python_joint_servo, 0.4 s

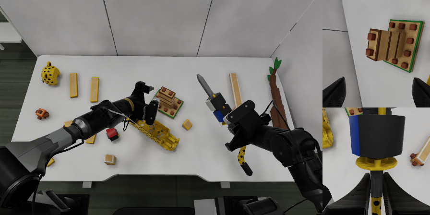R joints 16 57 -51 2 58 -23, 230 -229 254, 48 21 -85, 59 -79 14, 14. L joints -37 94 -57 11 10 67, 361 42 180, 59 -43 -68, -67 20 -71, 76. Camera 4 -2 856, 43 -1 -90, 2 -100 2
right.servo_j([0.278, 1.002, -0.884, 0.043, 1.018, -0.402])
right.gripper.move(0.014)
left.servo_j([-0.654, 1.634, -0.998, 0.187, 0.169, 1.163])
left.gripper.move(0.076)

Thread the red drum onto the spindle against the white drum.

right.gripper.move(0.000)
left.servo_j([-0.579, 1.623, -1.016, 0.129, 0.413, 1.004])
left.gripper.move(0.077)
